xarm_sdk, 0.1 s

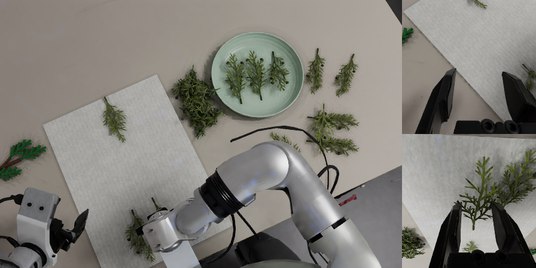R 201 84 50, 19 2 -98, -12 99 0, 32. L 283 228 88, 55 -49 -67, -66 -75 1, 51. Camera 89 54 926, 27 -11 -96, -36 -93 0
right.set_servo_cartesian([200.6, 84.0, 50.1, -179.7, 11.2, -172.8])
right.set_gripper_position(328)
left.set_servo_cartesian([283.0, 228.5, 88.0, 179.4, -47.7, -41.2])
left.set_gripper_position(529)

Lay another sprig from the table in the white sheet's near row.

right.set_servo_cartesian([201.4, 84.2, 47.4, -180.0, 11.5, -172.7])
right.set_gripper_position(0)
left.set_servo_cartesian([282.9, 228.8, 87.9, 179.3, -47.7, -41.1])
left.set_gripper_position(539)
